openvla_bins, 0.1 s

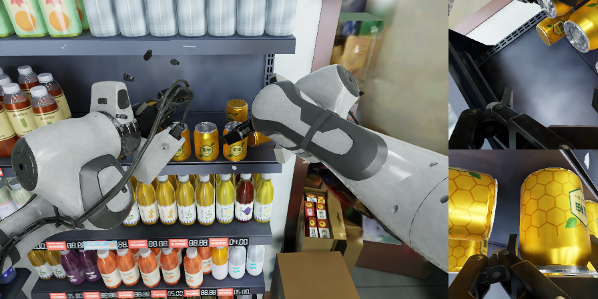R 20 -41 778, -60 25 76, -63 45 -64, 75. L -100 -94 656, 49 -34 81, -57 57 59, 89. Camera 474, 0 -82 -57

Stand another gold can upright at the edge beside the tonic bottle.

130 127 125 128 128 128 215 119 130 136 125 119 132 255
